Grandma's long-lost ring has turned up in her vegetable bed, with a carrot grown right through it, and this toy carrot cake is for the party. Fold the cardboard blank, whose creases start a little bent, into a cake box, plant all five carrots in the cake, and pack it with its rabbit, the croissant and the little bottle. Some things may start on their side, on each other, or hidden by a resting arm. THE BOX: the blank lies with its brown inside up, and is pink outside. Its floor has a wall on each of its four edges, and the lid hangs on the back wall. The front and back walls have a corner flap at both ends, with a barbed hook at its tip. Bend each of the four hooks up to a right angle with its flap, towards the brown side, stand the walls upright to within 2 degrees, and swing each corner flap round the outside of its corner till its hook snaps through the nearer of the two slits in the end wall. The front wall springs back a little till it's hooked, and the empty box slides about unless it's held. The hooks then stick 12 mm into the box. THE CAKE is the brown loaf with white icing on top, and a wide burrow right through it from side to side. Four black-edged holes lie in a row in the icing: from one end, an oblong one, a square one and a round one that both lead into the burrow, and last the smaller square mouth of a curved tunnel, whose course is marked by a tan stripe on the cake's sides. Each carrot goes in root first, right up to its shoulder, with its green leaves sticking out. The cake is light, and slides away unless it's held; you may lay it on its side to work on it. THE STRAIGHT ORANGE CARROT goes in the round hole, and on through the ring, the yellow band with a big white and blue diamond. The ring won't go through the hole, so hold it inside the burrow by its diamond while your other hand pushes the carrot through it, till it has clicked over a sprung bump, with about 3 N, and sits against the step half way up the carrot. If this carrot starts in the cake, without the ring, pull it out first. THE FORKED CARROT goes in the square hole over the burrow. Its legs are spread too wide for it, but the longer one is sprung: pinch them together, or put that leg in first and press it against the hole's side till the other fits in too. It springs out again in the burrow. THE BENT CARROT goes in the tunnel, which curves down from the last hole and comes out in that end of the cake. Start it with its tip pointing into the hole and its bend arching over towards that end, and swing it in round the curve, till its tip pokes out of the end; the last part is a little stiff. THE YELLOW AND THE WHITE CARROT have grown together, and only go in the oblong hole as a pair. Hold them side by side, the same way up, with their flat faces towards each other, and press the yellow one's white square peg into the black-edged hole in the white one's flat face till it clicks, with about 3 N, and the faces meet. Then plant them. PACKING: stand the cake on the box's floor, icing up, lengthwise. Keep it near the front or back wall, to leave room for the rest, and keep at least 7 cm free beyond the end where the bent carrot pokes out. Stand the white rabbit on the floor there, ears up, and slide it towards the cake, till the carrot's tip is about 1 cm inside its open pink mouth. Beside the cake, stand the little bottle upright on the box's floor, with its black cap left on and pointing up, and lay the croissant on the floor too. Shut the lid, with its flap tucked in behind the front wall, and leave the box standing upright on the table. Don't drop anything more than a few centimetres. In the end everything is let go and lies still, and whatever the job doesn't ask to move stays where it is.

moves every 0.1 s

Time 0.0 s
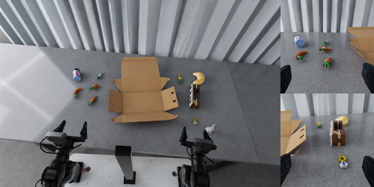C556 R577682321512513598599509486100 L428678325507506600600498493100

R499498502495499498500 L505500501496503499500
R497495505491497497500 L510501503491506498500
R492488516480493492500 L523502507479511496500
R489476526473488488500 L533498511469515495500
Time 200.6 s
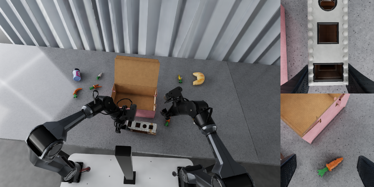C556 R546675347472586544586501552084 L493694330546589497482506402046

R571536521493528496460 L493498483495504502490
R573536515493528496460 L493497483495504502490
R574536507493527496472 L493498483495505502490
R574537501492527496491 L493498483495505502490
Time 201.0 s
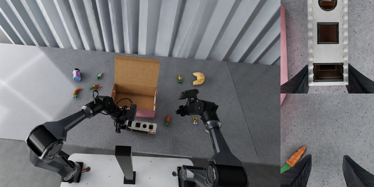C556 R570686351489589543598502522042 L493694330546589497482506402046

R568534494493525496500 L493498483495505502490
R561531489493523497500 L493497483495505502490
R543521490495515498500 L493497483495505502490
R527514492496509498500 L493498483495504502490
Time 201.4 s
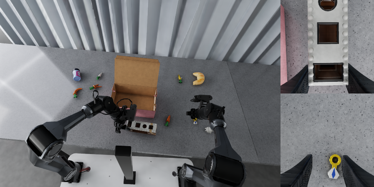C556 R587694349500592539600501498041 L492694330546589496482505402046

R514508494497504498500 L494498484495504502490
R507505495498502498500 L494498484496504502490
R505504495 L494498484496504501490
R504504496 L493498485495504501490
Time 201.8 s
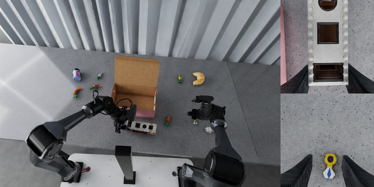C556 R588695348501592539600500496041 L492695330546589496482505402046

R504503496 L493497485496504502490
R504503496 L494497485496504501490
R504503495 L495497485496504501490
R504503495 L494497485496504501490
R504503496 L494497485496504501490
R504503496 L494497485496504501490
R504503495 L495496485496504501490
R504503495 L495496485496504501490
R504503496 L495496487496503501490
R504503496 L495496488496503501490
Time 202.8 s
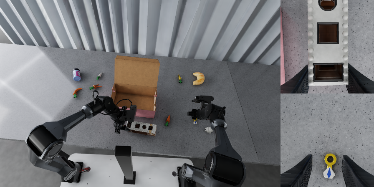C556 R589695348501592539600500495041 L492695329545589495481504402046

R504503496 L496496488497503501490
R504503496 L496496489497503501490
R504503496 L496496489497503501490
R503503496 L496496489497503501490
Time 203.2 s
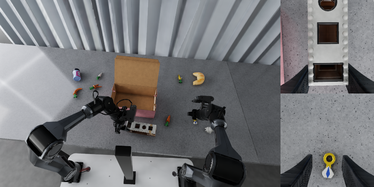C556 R589696348502592538600499496041 L492695329545589495481504402046

R502502497 L496496489497503501490
R501502498 L496496489497503501490
R501501498 L497497491498502501490
R501501498 L498498495
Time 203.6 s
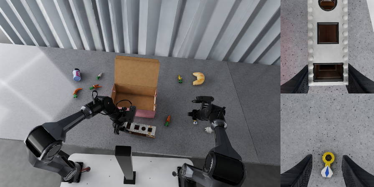C556 R589696348503592538600499496041 L491694327545589492479502402046

R501501498 L499499498
R501501498
hold
R500504499 L498503499
R500508499499501501500 L498505498499500502490
R501517501499503501500 L497511498499500505490
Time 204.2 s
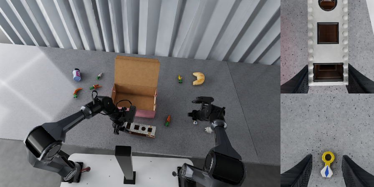C556 R589697348503593537600499495041 L491694327544589492479502402046

R502524502499505500500 L497517499499499508490
R502525503500506500500 L498520499499499508490
R501522503500505500500 L498521499499499508490
R500513503 L499515500500499505490
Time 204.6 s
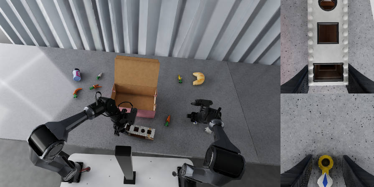C556 R591705348505593537599500488041 L490698326538592492479500402046

R499506502 L499511501500499503490
R499503500500499500460 L499508501500500502519
R498503499499499500460 L499507501500500502519
R498503498499499500476 L499507501500500502515
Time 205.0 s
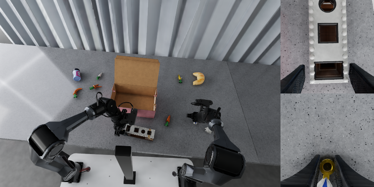C556 R591705349505592538599500487019 L490698326537593492480500402062

R497503498499499500482 L499507501
R497503498499499500482 L499507501
R497503498499499500482 L499507501
R498503498 L499507501
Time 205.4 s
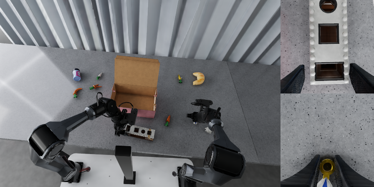C556 R591705349505592538599500487019 L490698326537593492480500402063

R498503498 L499506501
R498503498 L499505500
R498503498 L499504500
R497503498 L499503500
R498501498 L498503500
R498500498 L498503500
R498488497 L498503500
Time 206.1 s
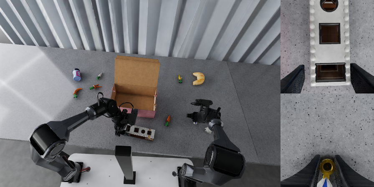C556 R591705349505593538599500487019 L490699326537593492480500402063

R498475497 L498503500
R498468497 L498503500
R499463500 L499502500
R500473501 L499502499
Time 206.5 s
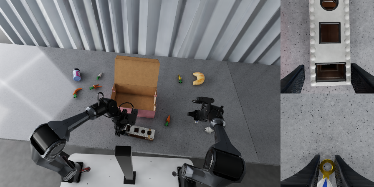C556 R591699348504593536599500488019 L490700326536593492480500402063

R500483500
R500490500
R500491501
R500491501
R500491501
R500491501
R500491501
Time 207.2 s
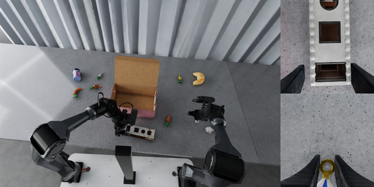C556 R590697348504593535599500488019 L490700326536593492480500402063

R500491501
R500492502
R500495501
R500498501
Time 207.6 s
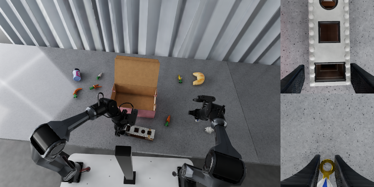C556 R590696348505593536599500488019 L490700326536593492480500402063

hold
hold
R492496502501501503490 L499493500
R484493503503502506490 L498487501501499499500
R463484506506505514490 L496471501503499498500
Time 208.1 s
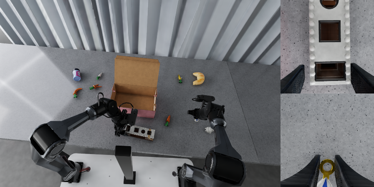C556 R588694349503592538599503487019 L490699326536593493480500402063

R445477508508507521490 L494454502506498496500
R432471507508508528490 L495447502508497494500
R427468505508509531490 L495448502508496494500
R425467501506510534490 L493447494512496491500
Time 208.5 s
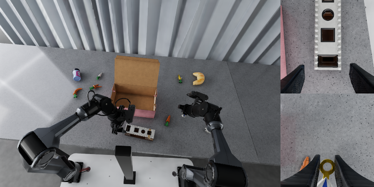C556 R567686351482586547593531480019 L488685326541591500483508402063

R425467499505510535490 L491444485515495489500
R425468494502511538490 L483457465514499489500
R425469490500511540490 L477475449510502491500
R426472484496511543490 L485487452505499489500
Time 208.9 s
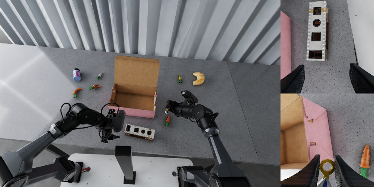C556 R540675348453570554568568472019 L480672310551585512485523404063

R427473480493511545490 L496489462500494486500
R437477479490510542490 L518484482493484480500
R447480480489509538490 L535477495486476475500
R467486488491506526490 L545471507480470471500
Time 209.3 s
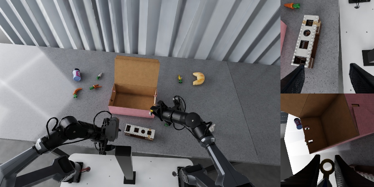C556 R522669341434553553537585462019 L484668303563576514504514401063

R482491495494504517490 L547467512476468470500
R492495500497503509490 L545466516474467470500
R496498501498502505490 L543467518472468471500
R497499501499501504490 L540468521471468471500
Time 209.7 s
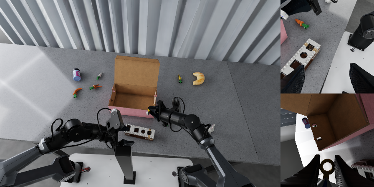C556 R520668341432548555529587459019 L497660303577561517537479410063

R497499500498500503490 L537467522470469470500
R497500500498500503490 L533468524470469470500
R497499500498500503490 L529469525470470470500
R497499500499500503490 L524473527469470471500
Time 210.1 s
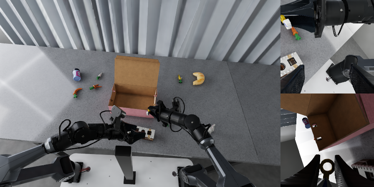C556 R520668341432548555528587459019 L507653306585547523551437441063

R496499500498500503490 L520475528469470471500
R496499500499500503490 L517480530483475476500
R497499500499500503490 L514484532497481481500
R497499500 L510486525506489488500
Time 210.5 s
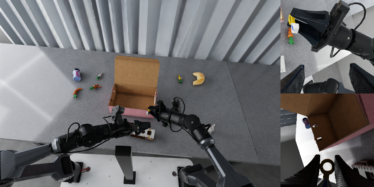C556 R520668341432548555528587459019 L512651313585538535549417473063

R497500500498500503490 L507484517508494492500
R497500500498500503490 L505482511508497494500
R497500500498500503490 L505482510508498494500
R496500500498500503490 L505482509508498494500
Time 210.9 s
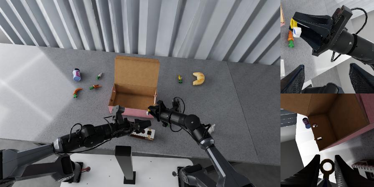C556 R520668341431548555528587459019 L512652314585537537548416474063

R496500500498500503490 L505482509508498495500
R497500500 L505482509508498495500
R498501500 L505482509508498495500
R498501500 L505482509508498495500
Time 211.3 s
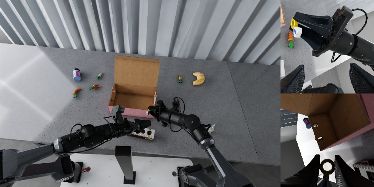C556 R520668341431547555527587459019 L512652314585537538548416474063

R497501500 L505482508508499495500
R497501500 L505482508508499495500
R498501500 L506482508508499495500
R498501500 L506482508508499495500
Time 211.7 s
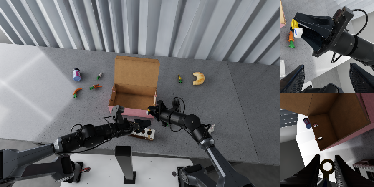C556 R520668341431547555527587459019 L512652314585537538548416474063

R498501500 L506482508508499494500
R498501500 L505481508508499494500
R498501500 L505481508508499494500
R497501500 L505482508508499495500
R497501500 L505482508508499495500
R497501500 L505481508508499494500
R498501500 L505481508508499494500
R498501500 L505481508508499495500
R498501500 L505481508508499495500
R498501500 L505481508508499494500
R498501500 L505481508508499494500
R497501500 L505481508508499495500
R497501500 L505481508508499495500
R497501500 L506482507506498493500
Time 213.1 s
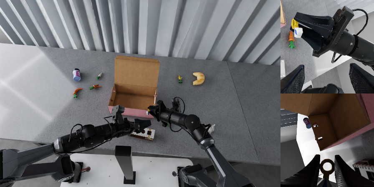C556 R520668341431547555527587459019 L512652314585537538548416474063

R498501500 L509482507501497489500
R498501500 L512483506494495483500
R498501500 L514484508487491477500
R498501500 L514486511480487472500
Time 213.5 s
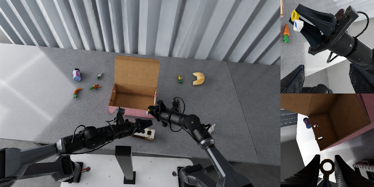C556 R520668341431547555527587459019 L515653313587533537539408491063

R498501500 L510489516476483469500
R498501500 L504494523474478469500
R498501500 L496499528473474470500
R498501500 L489504531475472473500
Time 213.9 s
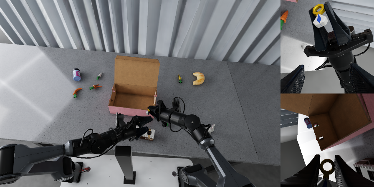C556 R520667341431547555526587458019 L517657317585526546510406533063

R498502500 L483508532478472477500
R499502500 L480509530484474481500
R499502500 L482507525489478486500
R499502500 L487500518496484491500
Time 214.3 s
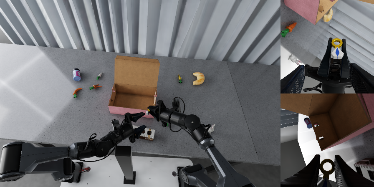C556 R519667341431547555526587458019 L511663325574527562482419556063

R498502500 L493493512502491495500
R498502500 L498489509506496498500
R499502500 L500488507508498499500
L501488506508499500500
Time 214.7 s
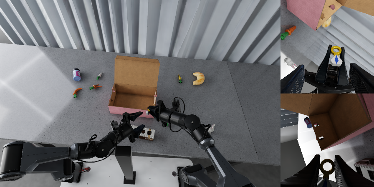C556 R519667341431547555526587458019 L510664326572527564477422558063

R499502500 L501487506508499500500
R499502500 L502487506509499500500
R499502500 L502487506509499500500
L502487506508499500500
L502487506508499500500
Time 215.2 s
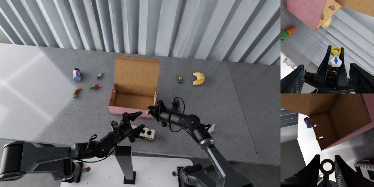C556 R519667341431547555526587458019 L509664326571527565477422558063

R498501500 L502487505509499500500
L502487505509499500500
L502487506508499500500
L502487506508499500500
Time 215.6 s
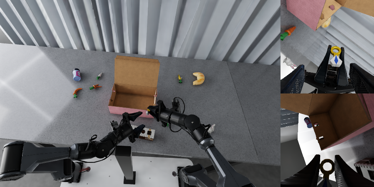C556 R519667341431547555526587458019 L510664326571527565477422558063

L502487506508500500500
L502487506508500500500
L502487506508500500500
L502487505508500501500
L502487505509500501500
L502487505509500501500
L502487505508500500500
L502487505508500500500
L502487505509500501500
L502487505509500501500
L502487505509500501500
L502487505508500500500
L502487506508500500500
R500500500 L502486505508500501500
R499501500 L502486505509500501500
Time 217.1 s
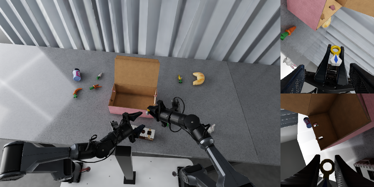C556 R519668341431547554526587458019 L510664326571527565477422558063

R498501500500499501490 L502487505509500501500
R498502500 L502486505508500500500
R499502500 L502486505508500500477
R500502499 L502486505509500500477
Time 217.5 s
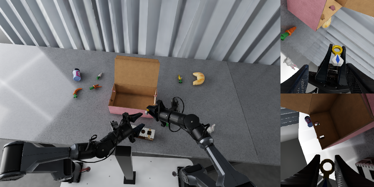C556 R518668341430546554525587458019 L509664326571527565477422558047

R500503499 L502486505509500500489
R500503499 L502486505508500500500
R500503499 L502486505508500500500
R500503499 L502487505509500500500
R501502498 L502486505509500500500
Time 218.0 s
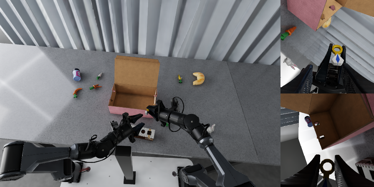C556 R518668341430546554525587458019 L510664326571527565477422558041

R501502498 L502487505508500500500
R500502498 L502486506509499500500
R500503498 L502486506509500500500
R501503499 L502486506509500501500
R501502499 L502486506508499500500
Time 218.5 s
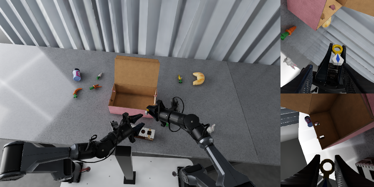C556 R518668341429546554525587458019 L510664326572527564477422558041

R501502498 L502486505508499501500
R501503498 L502486506508499500500
R501503498 L502486506509500500500
R501502498 L503484506509500500500
